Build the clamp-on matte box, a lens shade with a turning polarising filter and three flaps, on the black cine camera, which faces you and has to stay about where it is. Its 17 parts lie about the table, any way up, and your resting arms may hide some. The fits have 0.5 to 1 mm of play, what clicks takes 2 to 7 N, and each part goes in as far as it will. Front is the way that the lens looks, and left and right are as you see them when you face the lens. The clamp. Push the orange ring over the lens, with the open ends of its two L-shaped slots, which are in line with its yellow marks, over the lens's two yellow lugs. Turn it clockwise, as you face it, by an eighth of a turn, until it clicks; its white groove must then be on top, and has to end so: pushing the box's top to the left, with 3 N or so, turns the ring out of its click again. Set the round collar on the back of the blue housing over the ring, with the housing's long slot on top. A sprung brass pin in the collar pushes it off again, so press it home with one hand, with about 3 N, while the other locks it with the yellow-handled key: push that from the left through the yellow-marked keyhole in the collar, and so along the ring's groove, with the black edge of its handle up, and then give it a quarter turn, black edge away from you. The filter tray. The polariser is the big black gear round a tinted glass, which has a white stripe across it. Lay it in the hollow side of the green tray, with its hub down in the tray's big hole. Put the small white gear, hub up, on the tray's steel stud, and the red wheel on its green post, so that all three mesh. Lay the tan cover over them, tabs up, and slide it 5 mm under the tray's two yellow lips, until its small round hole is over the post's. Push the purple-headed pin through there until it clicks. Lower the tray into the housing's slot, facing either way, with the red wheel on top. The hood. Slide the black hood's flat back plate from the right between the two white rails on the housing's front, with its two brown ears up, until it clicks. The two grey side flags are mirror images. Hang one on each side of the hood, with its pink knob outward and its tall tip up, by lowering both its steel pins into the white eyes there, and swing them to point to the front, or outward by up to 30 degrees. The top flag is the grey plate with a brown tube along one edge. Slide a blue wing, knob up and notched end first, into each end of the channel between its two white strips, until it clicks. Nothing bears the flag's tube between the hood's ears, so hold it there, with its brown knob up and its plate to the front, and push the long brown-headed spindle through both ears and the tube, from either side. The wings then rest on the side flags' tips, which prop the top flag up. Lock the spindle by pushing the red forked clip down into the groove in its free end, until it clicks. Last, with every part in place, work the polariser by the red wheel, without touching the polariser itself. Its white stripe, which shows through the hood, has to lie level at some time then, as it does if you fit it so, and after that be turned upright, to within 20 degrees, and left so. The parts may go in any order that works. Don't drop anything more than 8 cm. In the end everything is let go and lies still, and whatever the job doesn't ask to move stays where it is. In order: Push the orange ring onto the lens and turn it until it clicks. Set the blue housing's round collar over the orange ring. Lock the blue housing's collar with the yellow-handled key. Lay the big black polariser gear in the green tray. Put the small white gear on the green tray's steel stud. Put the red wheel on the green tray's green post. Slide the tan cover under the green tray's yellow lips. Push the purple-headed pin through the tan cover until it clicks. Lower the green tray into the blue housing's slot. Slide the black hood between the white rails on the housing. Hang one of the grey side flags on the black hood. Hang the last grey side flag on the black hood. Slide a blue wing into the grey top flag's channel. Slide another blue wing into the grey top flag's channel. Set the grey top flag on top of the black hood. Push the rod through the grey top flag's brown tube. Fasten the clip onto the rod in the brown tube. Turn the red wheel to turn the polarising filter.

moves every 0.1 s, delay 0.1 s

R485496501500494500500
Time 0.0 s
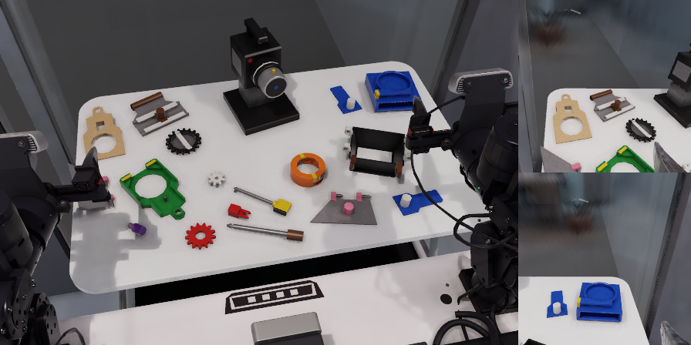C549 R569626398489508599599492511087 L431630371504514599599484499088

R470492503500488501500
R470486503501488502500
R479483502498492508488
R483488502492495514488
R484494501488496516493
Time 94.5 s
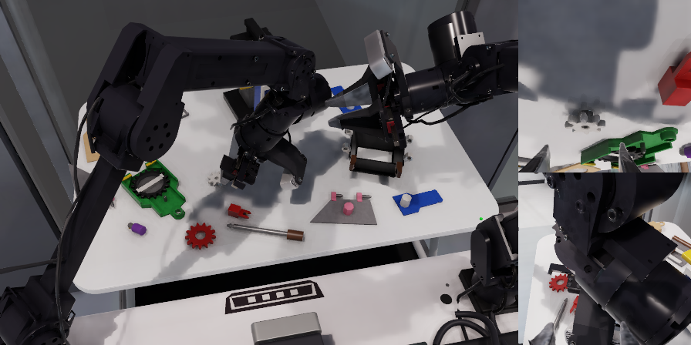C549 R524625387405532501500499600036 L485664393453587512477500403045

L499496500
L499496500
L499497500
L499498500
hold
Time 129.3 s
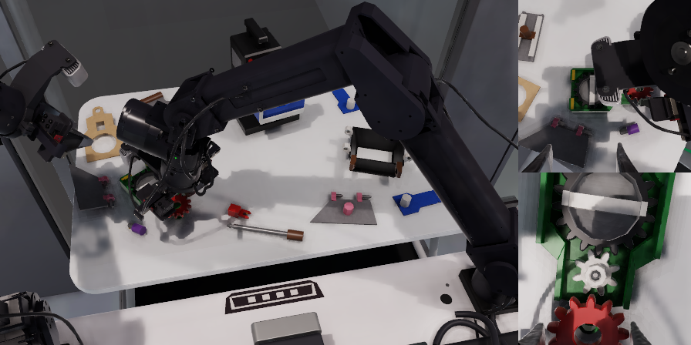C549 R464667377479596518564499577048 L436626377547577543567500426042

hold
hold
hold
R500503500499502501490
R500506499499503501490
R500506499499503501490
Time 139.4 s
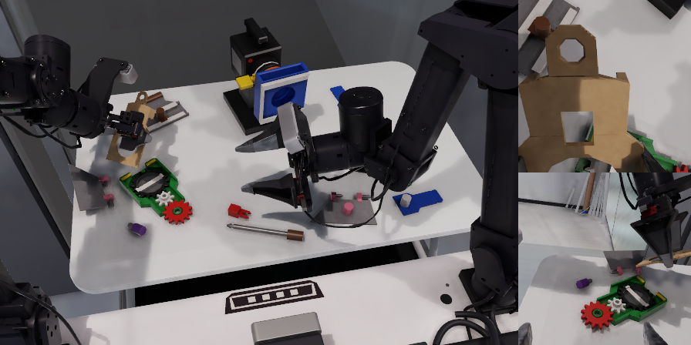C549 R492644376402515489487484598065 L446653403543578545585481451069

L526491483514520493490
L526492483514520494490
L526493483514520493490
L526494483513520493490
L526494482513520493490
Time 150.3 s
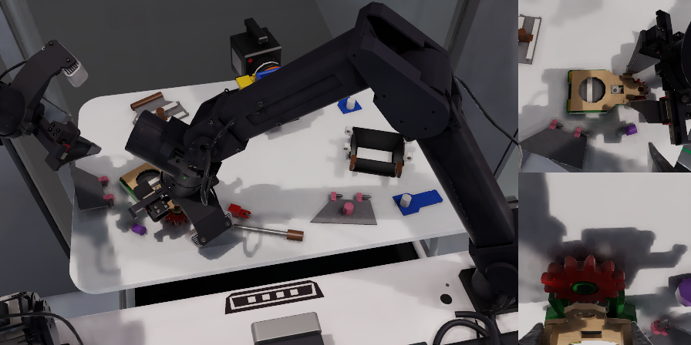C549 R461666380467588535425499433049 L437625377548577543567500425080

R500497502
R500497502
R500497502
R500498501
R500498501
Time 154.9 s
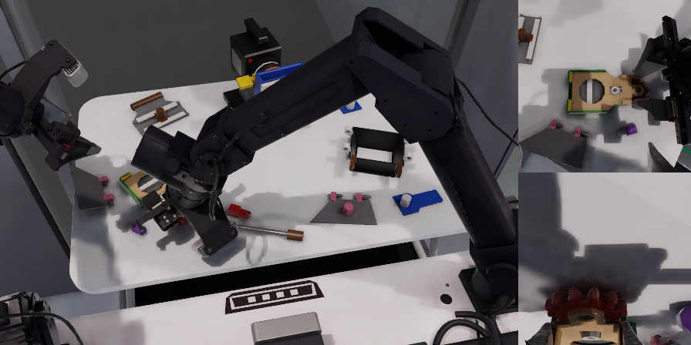C549 R463669379468587538426502433040 L437625377548577543567500425080

R500488500
R503478496
R502480496
R499488498
R500497499
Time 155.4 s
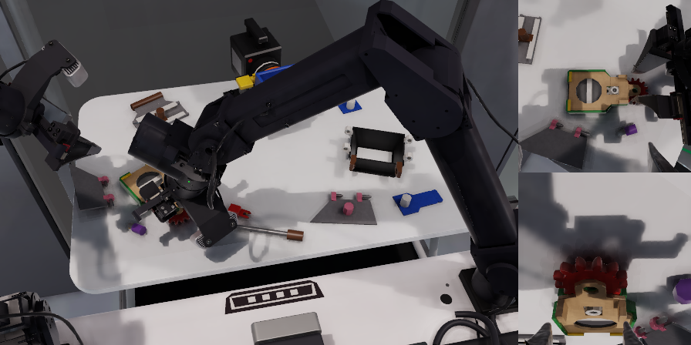C549 R463664379468587538426502433040 L437625377548577543567500425080

R500498499
R500498499
R500497499
R499498500
R499498500
R499498500
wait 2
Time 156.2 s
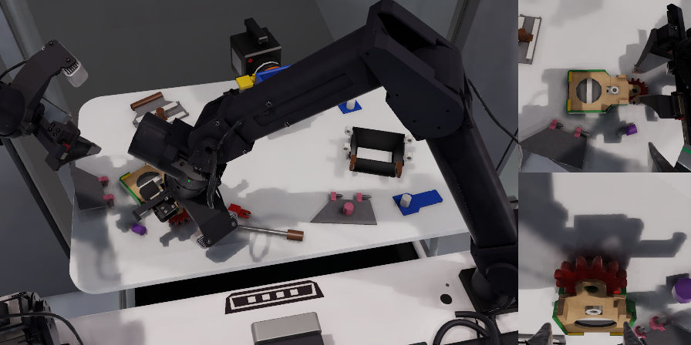C549 R463663379468587538426502433040 L437625377548577543567500425080

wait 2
R500505500
R500511500
R500515499499501500500
R501519499
R501514500
R500508500
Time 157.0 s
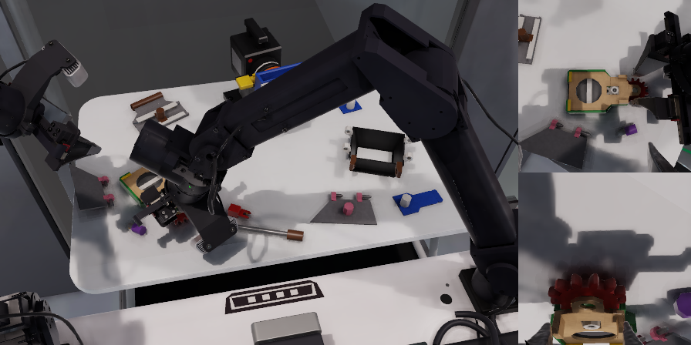C549 R463667379468587537425501433040 L437625377548577543567500425080

R499504502
R498504503
R497504504
R497504504
R501494501
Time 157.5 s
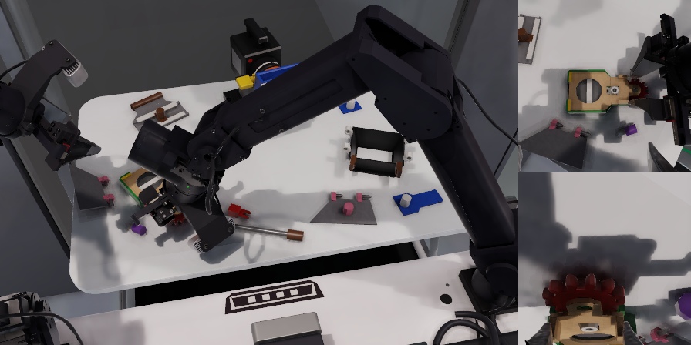C549 R462667380467587537425500434040 L437625377548577543567500425080

R504483497
R504486497
R500493498
R501502498
R501502499
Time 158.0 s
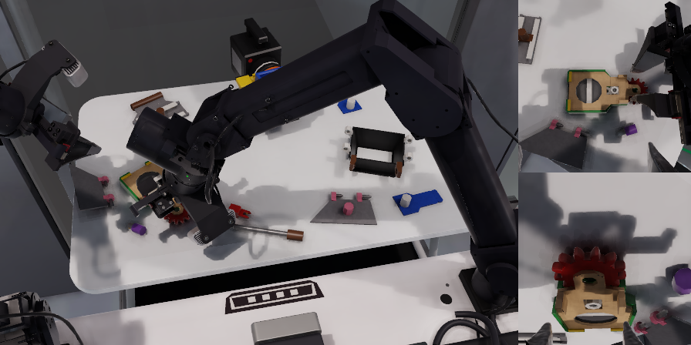C549 R463663380468587537425500434040 L437625377548577543567500425080

R500502499
R500502499
hold
hold
hold
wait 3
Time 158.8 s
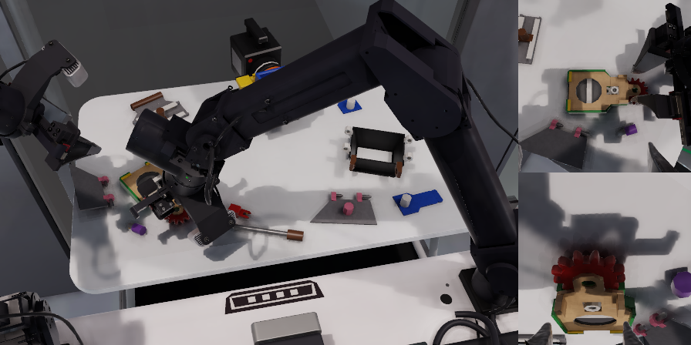C549 R463663379468587537425501434040 L437625377548577543567500425080

hold
R507496501494505503500
R514493501488510506500
R519489501484513508500
R518487501483514508500
R518489500483514508500 L504506498502492500500
R519490499482513508500 L507512496503484500500
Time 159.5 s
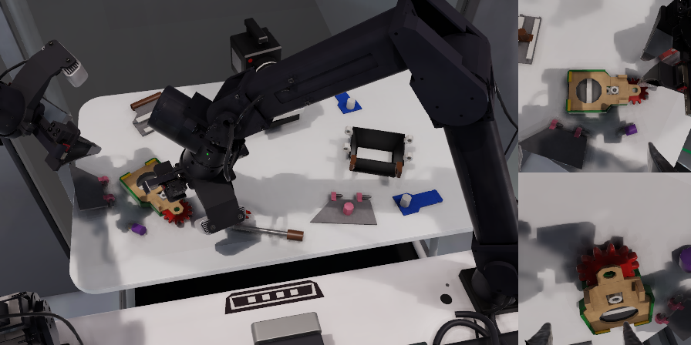C549 R469659380466590526416483448040 L437626376547577544568500426080

R518489499482513509500 L508514497503479499460
R517488499482514509500 L507513500504477499460
R517489498482514509500 L507513500504476499462
R517489498482513509500 L506512500504475499480
R517488498482513509500 L505512500504475499492
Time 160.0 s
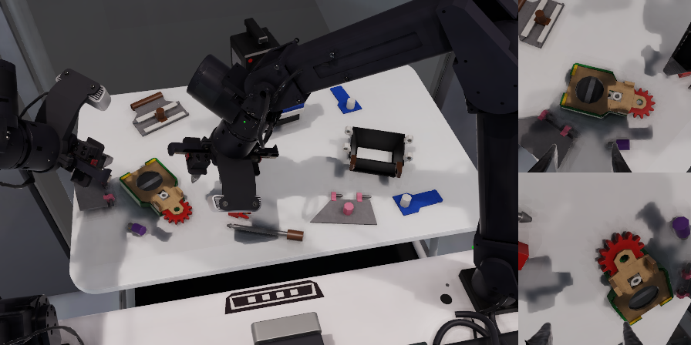C549 R478655381459591511411463475040 L442633373532575559586503449032

R517488499482513509500 L504513499504475499500
R517488498482513509500 L504513499505474499500
R517488497482513509500 L504512499505474499500
R516487497482513509500 L503512499505473499500
R515487498482513509500 L503512499505473499500
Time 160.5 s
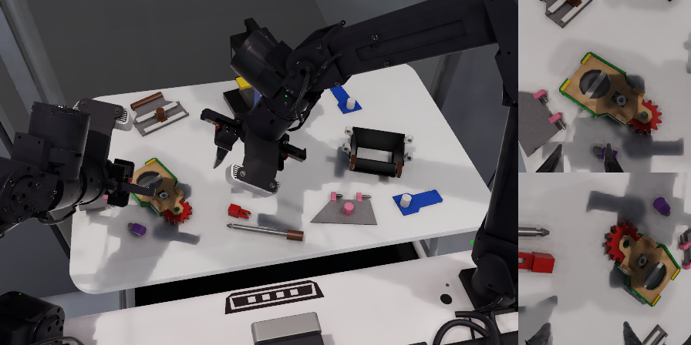C549 R487650382449586499414450506040 L447641370509572569598506481028

R515487498481513509500 L502513498506473499500
R516487498481513510500 L502512498507473499500
R516487497481513510500 L503512497507473499500
R515487498482513510500 L503511497507474498500
R514486499482513510500 L502510497507474498500
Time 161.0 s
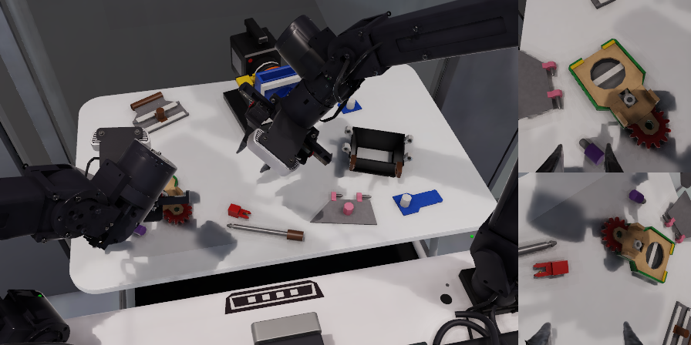C549 R496645383438578490425446538040 L451649368482569571598508517028

R515485499482513510500 L502511496507474499500
R515485498482512510500 L501512496507474500500
R515485498482512511500 L501512495507475500500
R515485498482512511500 L501512495508475501500
R515485499482513511500 L500512495508476501500
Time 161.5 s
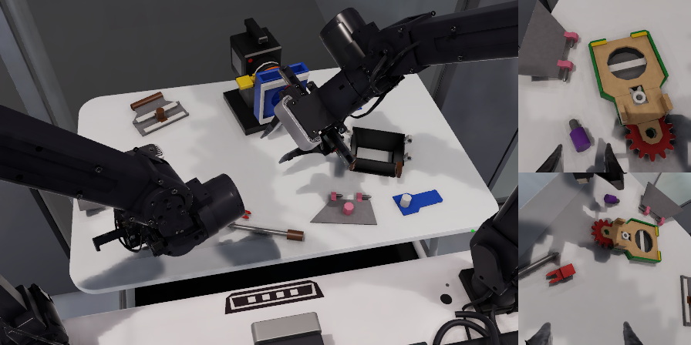C549 R505640384426566486444451567040 L455657366458565563585505552028

R514485499482513510500 L499512495507477501500
R515485499482512510500 L499512495507477502500
R515484499482512511500 L496514496505477502500
R515484499482512511500 L493515497505478502500
R515484499483512511500 L492507498503486502500
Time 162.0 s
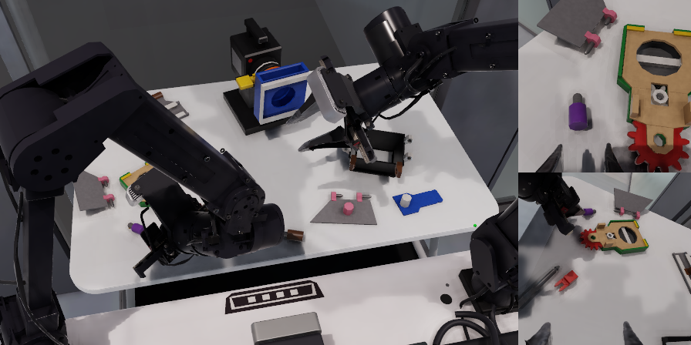C549 R513634385416553489467466588040 L458665365437561548560500580028

R516485499483512511500 L493500499502494502500
R509489498488507508500 L495496499
R507489499489506507500 L495497499
R508489499489506507500 L495497499500501503500
R509489499489506508500 L495497499500501503500
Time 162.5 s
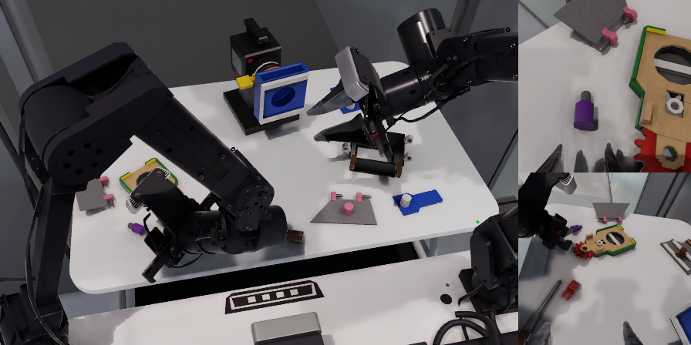C549 R519630386410543495486482597040 L457666364433560543552497585028

R505492497493503506500 L496498500
R504493498494503506500 L498498501
R505493498494503506500 L499498501
R506492499493504506500
R505491498493504506500
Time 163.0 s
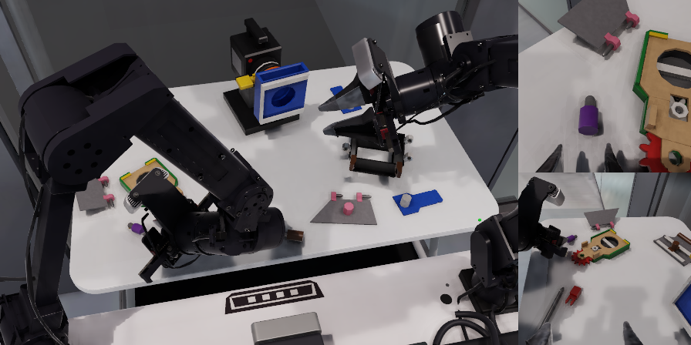C549 R523628387407538499496492600040 L456666364432559543553499585028

R505492498493503506500
R504493498495502505500
R502495497497500504500
R500496497498499503500
R499497497499499503500
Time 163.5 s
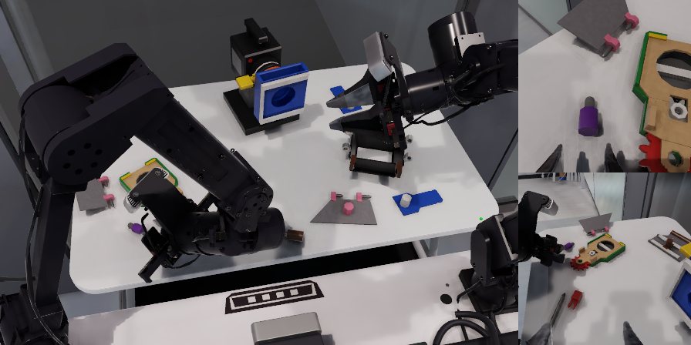C549 R525626387406535502501498600040 L456666364432559544553499585028

R499497497499499503500
R499496497499499503500
R499496497
R499497498
hold
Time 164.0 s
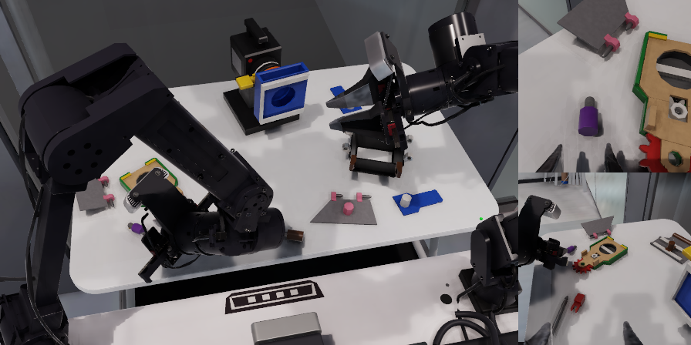C549 R524626386406533501501499600040 L456666364432559544553499585028

hold
hold
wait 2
L495506504499502499500
L491510507499503499500
L492511509500503498500
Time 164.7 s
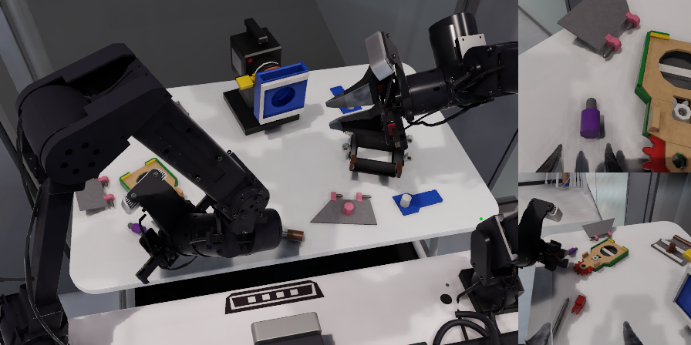C549 R524625386405532501501500600040 L454667364432559544554499584028

L497507507500503498500
L498506506
L496505506
L495505506
L496505506
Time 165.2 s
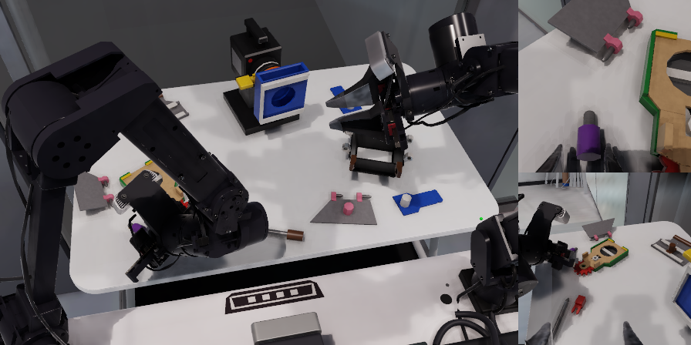C549 R524625386405532501501500600040 L451670367434560545556499583028

L499503505
L498503505
L497504505
L498504504
L500502503501500500479
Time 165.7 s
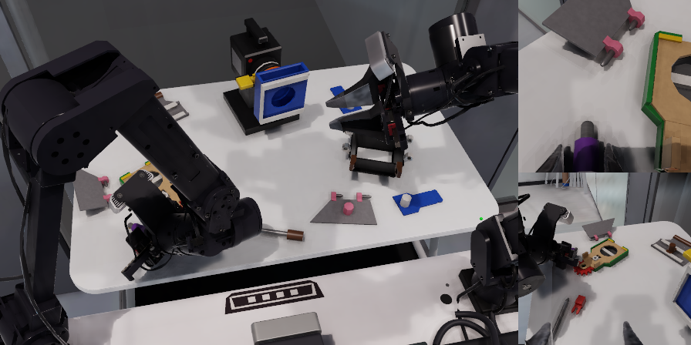C549 R524625386405532501501500600040 L449672368434560545556498583028

L500501502501500500479
L500501502500500500490
L500501501500500500493
L500501501500500500493
L501501501500500500493
hold
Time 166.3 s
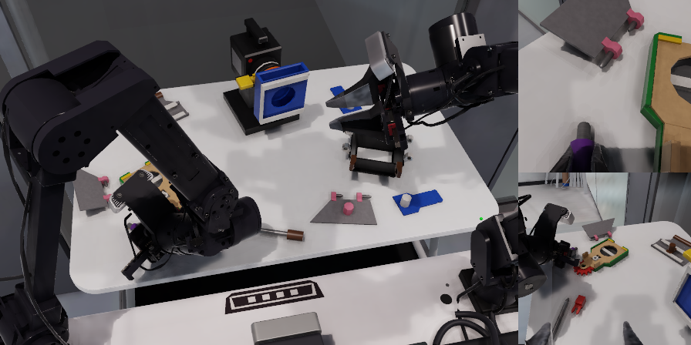C549 R524625386405532501501500600040 L449672369434560546556498583014

hold
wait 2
L500492500498500497490
L501482500495500493490
L502479500491501489490
L502483499488502487490
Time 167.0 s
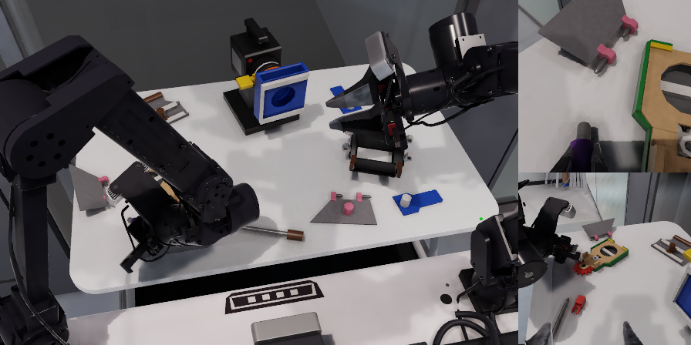C549 R524625386405532501501500600040 L450668369438565544556496583014

L504486499486503485490
L506486500485503485490
L508486501486503484490
L508486501486503484490
L509486501486503484490
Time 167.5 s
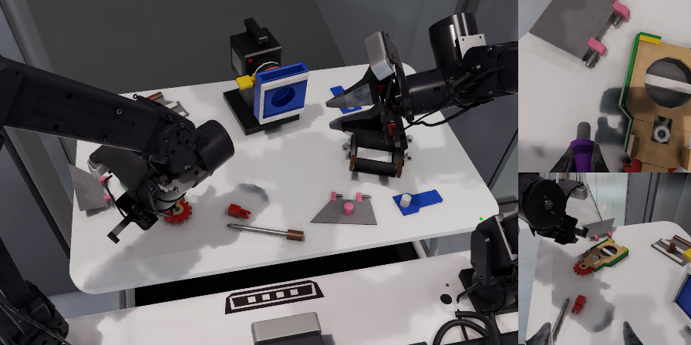C549 R524625386405532501501500600040 L452661371458585530556498583014

L510487501486503484490
L511487502486503483490
L512487502487503483490
L514489504487503483490
L515492504487502483490
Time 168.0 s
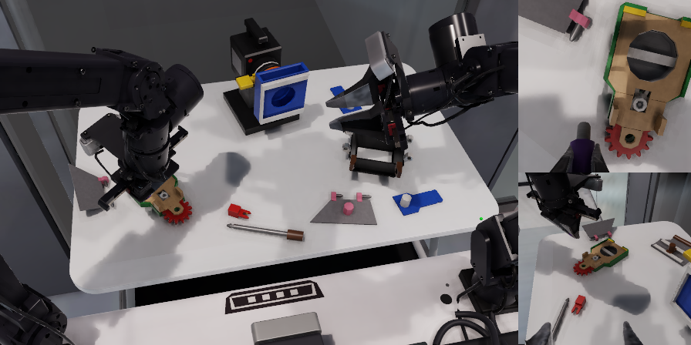C549 R524625386405532501501500600040 L455654373482598512558501582014

L517498505486502482490
L517502505487502482490
L516506504487503482490
L515508504487503482490
L513509502488502483490
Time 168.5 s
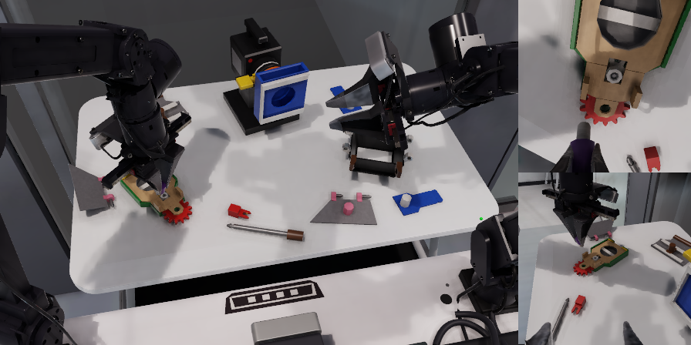C549 R524625386405532501501500600040 L461656377509599491559502580014

L510508501490502485490
L509506501493502488490
L507502500496501492490
L506502499496501492490
L505503500495500491490
